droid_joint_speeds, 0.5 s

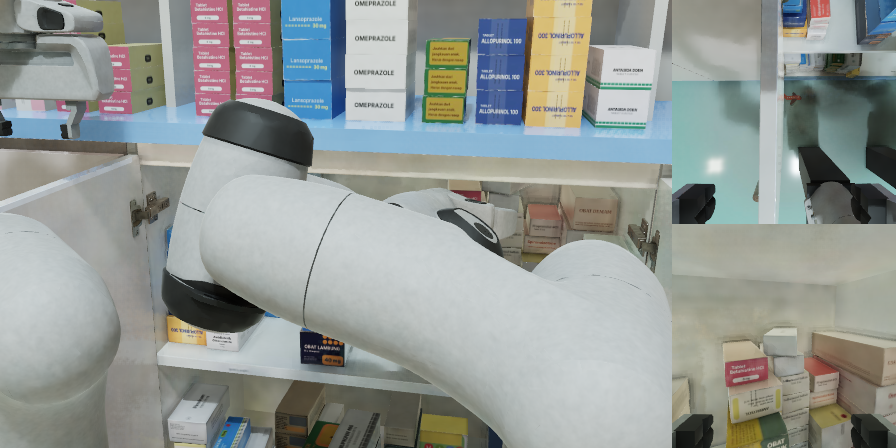R joints 82 78 -73 -130 22 209 108, 651 -122 257, 93 -32 -15, -33 -94 -1, 78. L joints -42 -73 41 -140 41 76 29, 266 386 436, -1 0 -100, 0 -100 0, 78. Camera -450 -141 563, 93 20 -29, 21 -98 0

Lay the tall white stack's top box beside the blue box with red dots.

[-0.37, 0.37, -0.09, 0.47, 0.23, -0.06, 0.10, 0.00, 0.00, 0.00, 0.00, 0.00, 0.00, 0.00, 0.00, 0.00]
